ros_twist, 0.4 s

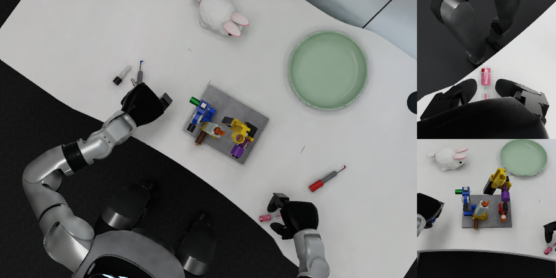R 241 -210 33, -32 38 -87, 76 64 0, 24, tips -10 59 134, -11 92 132, -47 33 64. L 317 183 74, 6 11 -99, 87 -50 0, 20, tips 4 68 123, 7 96 130, 44 39 55. Camera 242 -26 1392, 6 4 -100, 50 -87 0

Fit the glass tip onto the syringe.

right_twist: {linear: {x: -0.002, y: 0.001, z: -0.006}, angular: {x: 0.00, y: 0.00, z: -0.01}}
right_gripper: {position: 0.021}
right_thumb: {thumb_x: 0.000, thumb_y: 0.000, thumb_z: 0.000}
right_index: {index_x: 0.000, index_y: 0.000, index_z: 0.000}
right_middle: {middle_x: 0.000, middle_y: 0.000, middle_z: 0.000}
left_twist: {linear: {x: 0.001, y: 0.000, z: 0.001}, angular: {x: 0.00, y: 0.00, z: 0.00}}
left_gripper: {position: 0.000}
left_thumb: {thumb_x: 0.000, thumb_y: 0.000, thumb_z: 0.000}
left_index: {index_x: 0.000, index_y: 0.000, index_z: 0.000}
left_middle: {middle_x: 0.000, middle_y: 0.000, middle_z: 0.000}
